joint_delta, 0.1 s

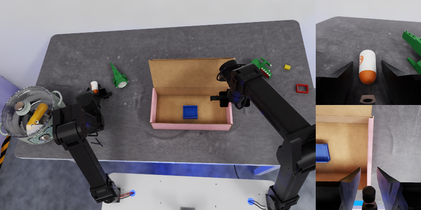R joints 23 110 92 -70 2 23, 343 -165 113, 6 -1 -100, -1 -100 1, 30. L joints 18 127 47 61 2 0, 483 459 19, 91 27 -31, 28 -96 1, 53. Camera -13 2 944, 40 14 -91, 4 -99 -13

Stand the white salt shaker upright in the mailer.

R500500500500500500499 L499505506496501506501
